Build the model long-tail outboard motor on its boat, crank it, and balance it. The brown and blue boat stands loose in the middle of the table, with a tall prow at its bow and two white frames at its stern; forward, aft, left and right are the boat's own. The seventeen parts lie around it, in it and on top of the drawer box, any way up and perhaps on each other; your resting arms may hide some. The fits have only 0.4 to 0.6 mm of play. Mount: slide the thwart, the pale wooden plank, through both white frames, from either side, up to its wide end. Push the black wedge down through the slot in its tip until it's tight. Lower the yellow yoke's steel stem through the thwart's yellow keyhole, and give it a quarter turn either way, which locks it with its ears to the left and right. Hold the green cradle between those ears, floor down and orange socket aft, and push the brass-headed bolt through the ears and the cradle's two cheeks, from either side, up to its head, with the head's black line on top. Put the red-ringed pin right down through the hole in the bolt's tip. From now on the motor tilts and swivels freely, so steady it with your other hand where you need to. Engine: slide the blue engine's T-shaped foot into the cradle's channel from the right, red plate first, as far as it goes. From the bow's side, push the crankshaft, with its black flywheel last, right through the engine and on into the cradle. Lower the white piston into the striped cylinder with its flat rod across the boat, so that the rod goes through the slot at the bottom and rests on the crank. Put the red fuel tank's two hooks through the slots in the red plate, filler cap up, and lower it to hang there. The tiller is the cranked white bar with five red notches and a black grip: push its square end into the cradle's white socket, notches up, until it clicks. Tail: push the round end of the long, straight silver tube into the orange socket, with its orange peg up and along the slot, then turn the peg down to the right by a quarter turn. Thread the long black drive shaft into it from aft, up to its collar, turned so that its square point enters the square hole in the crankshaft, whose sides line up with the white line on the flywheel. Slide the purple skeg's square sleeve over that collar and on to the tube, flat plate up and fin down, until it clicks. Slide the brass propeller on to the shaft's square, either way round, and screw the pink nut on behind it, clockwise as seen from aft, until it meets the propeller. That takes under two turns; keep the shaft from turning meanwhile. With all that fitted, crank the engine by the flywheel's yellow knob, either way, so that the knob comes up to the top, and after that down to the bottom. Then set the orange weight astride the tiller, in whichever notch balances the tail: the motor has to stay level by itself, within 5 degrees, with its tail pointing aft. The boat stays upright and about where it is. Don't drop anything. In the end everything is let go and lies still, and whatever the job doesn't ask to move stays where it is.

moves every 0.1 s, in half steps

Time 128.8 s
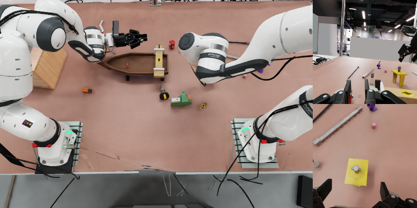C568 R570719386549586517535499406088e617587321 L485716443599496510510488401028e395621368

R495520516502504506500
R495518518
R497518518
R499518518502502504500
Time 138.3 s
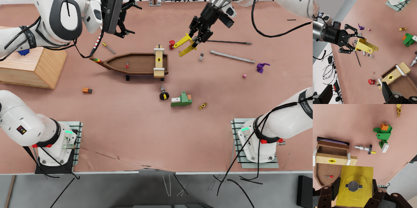C568 R539681402453579461532474409059e623587327 L482642397572564528467567433088e359586291

R425450515477496539490 L538520501512508500500
R417444513474496545490 L526506511506504500500
R407438513470498551490 L518496511
R407438515470498553490 L518490509
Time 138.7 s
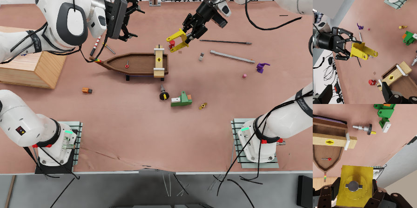C568 R528675403438562452536468412059e619590335 L484646396572563529465569436088e361586293

R411442515470498553490 L518490509504504498500
R413442513470498555490 L518490507504504498500
R416444511470498555490 L518490507
R420444509472498555490 L516492507
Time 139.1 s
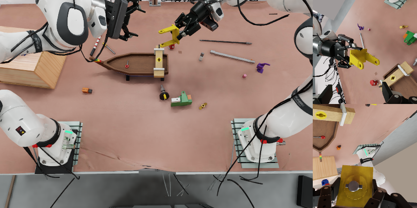C568 R518671404426541446541464416059e615593342 L485645396572563529465570438088e361586293

R440452510480498543490 L512496506
R446454508480498543490 L508498506
R450450506480498543490 L502500504
R456450504483498541490
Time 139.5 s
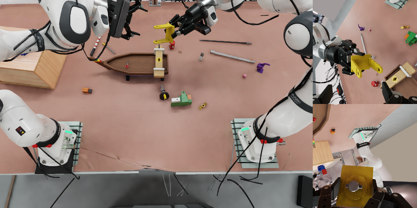C568 R511668404421522443546462420059e612597348 L487645397573562529465570438088e362586295

R458454505483500541490 L496500500
R462456505485500541490 L496498498
R464456503485500539490 L496498498
R472460505487500534490 L496500498
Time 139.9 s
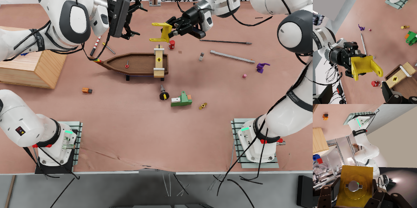C568 R507666403418505442552461424059e610600352 L487645398573562529465570438088e362585295

R474460505487500536490 L496500498
R474458505487502538490 L496500496
R474458503485502541490 L498500496
R478462505487502536490 L498500496
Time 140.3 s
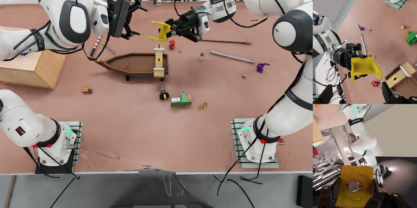C568 R504664402418491443556461427059e609602356 L487645398573562529465570438088e362585295

R484468507491502528490 L498500496
R488468510495502522490 L496500498
R492464512499502518490 L496500498
R492462512501502518490 L496500498
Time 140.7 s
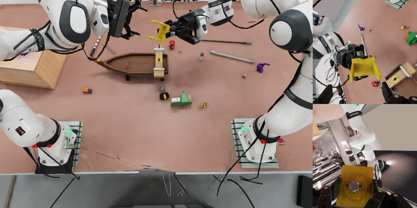C568 R503663402419484444558463427059e608604358 L487645398573562529465570438088e362585295

R492470510502502514490 L496500498
R494484506500502508490 L496500498
R496496504 L496500498
L496500498
